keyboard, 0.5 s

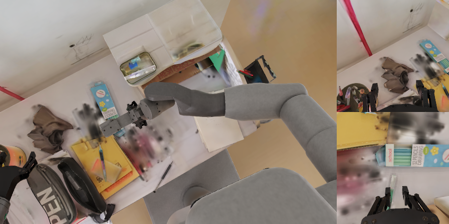R -121 1007 176, -37 93 2, -49 -21 85, 23. L -410 838 39, -2 59 81, 100 1 1, 72. Camera 1058, 0 98 19, 100 0 0

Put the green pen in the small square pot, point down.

R> a6 f9 w1 k9 e10 l3
